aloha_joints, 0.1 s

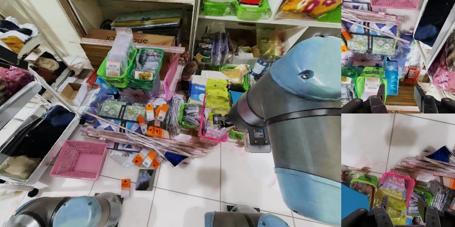R joints 94 -126 116 -95 -92 0, 291 -162 347, 24 -2 -97, -7 100 -4, 51. L joints 96 -118 95 -96 -93 6, 360 461 508, 47 0 -88, 0 100 0, 49. Camera 81 -1 757, 51 6 -86, 8 -100 -2
[1.674, -2.068, 1.665, -1.669, -1.628, 0.104, 0.56, 1.637, -2.196, 2.021, -1.649, -1.613, -0.003, 0.58]

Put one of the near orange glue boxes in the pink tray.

[1.674, -2.067, 1.664, -1.669, -1.629, 0.105, 0.57, 1.891, -2.091, 2.013, -1.644, -1.650, 0.231, 0.57]
